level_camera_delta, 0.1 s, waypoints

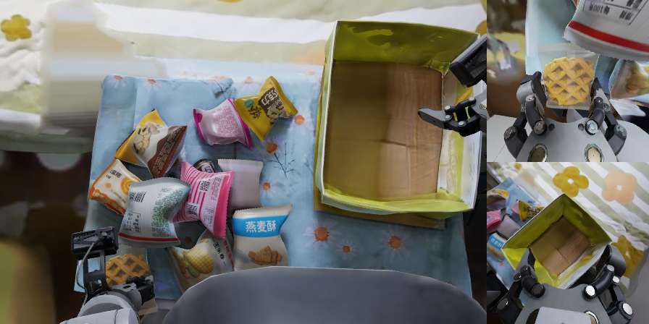R 303 812 249, -48 67 56, 76 -1 65, 121. L -204 1008 -45, -7 96 28, 98 2 19, 85. Camera 1054, 0 99 16, 100 0 0

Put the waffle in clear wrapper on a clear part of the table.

R499499500500500501500 L516470484475519498495
